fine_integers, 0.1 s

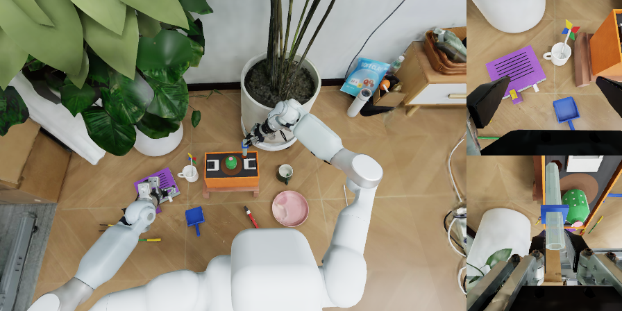R 612 -7 407, 1 59 -81, -100 2 1, 22. L 422 383 391, 61 -1 -79, -2 -100 0, 100. Camera 44 59 1506, 41 0 -91, -5 -100 -2
61234,-722,40721,-18373,18785,6077,2194,42191,38285,39105,29634,-322,10178,9951

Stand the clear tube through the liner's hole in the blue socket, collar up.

60673,-529,40517,-18374,18824,6166,0,42194,38277,39091,29620,-299,10189,9969
